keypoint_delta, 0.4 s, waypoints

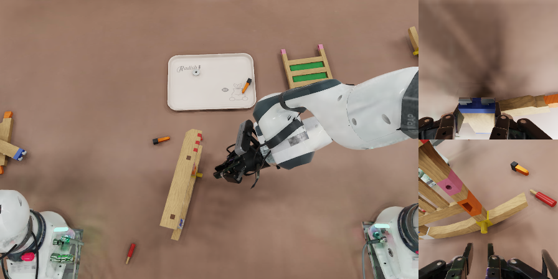R 8 978 258, -76 63 -15, 18 43 89, 21. L -762 1011 380, 64 71 -29, 41 -1 91, 38. Camera 1034, -2 94 35, 100 2 0

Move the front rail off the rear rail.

R500500500499498496500502504 L529458515484499465516499534
